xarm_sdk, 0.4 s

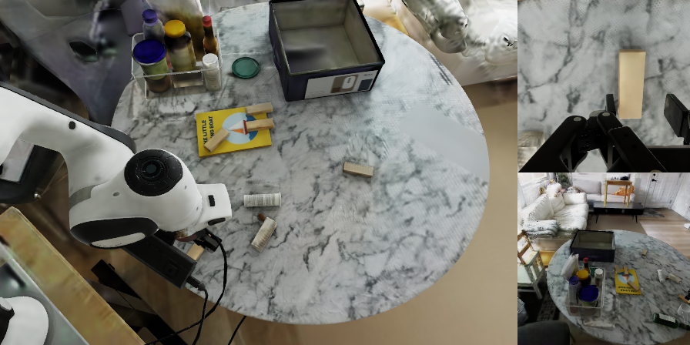R 373 -157 52, 1 1 -100, -14 99 1, 50. Camera 300 -388 774, 35 29 -89, 64 -77 1
arm.set_servo_cartesian([373.3, -157.2, 52.3, 179.3, 0.6, -171.9])
arm.set_gripper_position(473)

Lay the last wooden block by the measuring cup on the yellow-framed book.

arm.set_servo_cartesian([374.3, -161.3, 15.0, 179.8, -0.2, -171.4])
arm.set_gripper_position(479)
